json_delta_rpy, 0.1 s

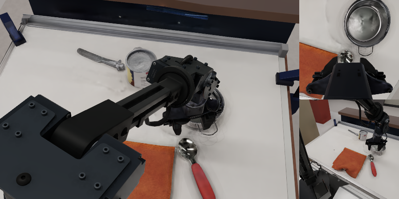R 290 -130 76, 9 -3 -100, 35 -93 6, 41. Camera -21 -105 596, 56 9 -83, 15 -99 0

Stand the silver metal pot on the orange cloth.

{"arm": {"position": {"x": 16.9, "y": 8.8, "z": -2.5}, "rotation": {"roll": -0.7, "pitch": 0.6, "yaw": -1.4}, "grip": 0.75}}
